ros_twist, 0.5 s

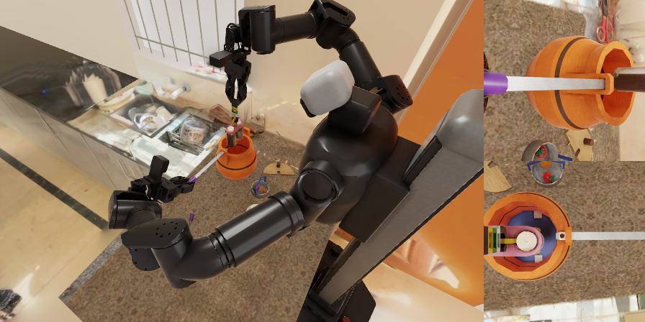R 466 -47 404, 1 12 -99, 100 6 2, 26. L 443 249 203, 5 -82 -57, -100 -6 0, 19. Camera -93 565 987, 43 -50 -75, -76 -65 0

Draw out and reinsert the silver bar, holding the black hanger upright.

right_twist: {linear: {x: -0.002, y: 0.007, z: -0.155}, angular: {x: 0.00, y: 0.00, z: 0.00}}
right_gripper: {position: 0.000}
left_twist: {linear: {x: 0.000, y: 0.000, z: 0.000}, angular: {x: 0.00, y: 0.00, z: 0.00}}
left_gripper: {position: 0.000}
